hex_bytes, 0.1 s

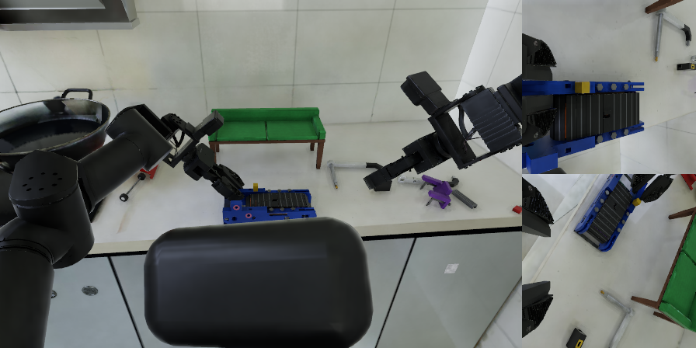R 252 390 573, -36 77 53, 82 -1 57, 53. L -57 513 688, 70 71 4, 5 1 -100, 16. Camera 562, 0 55 83, 100 0 0

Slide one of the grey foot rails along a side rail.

8008008008008008005977FD8017FD800800800FFF
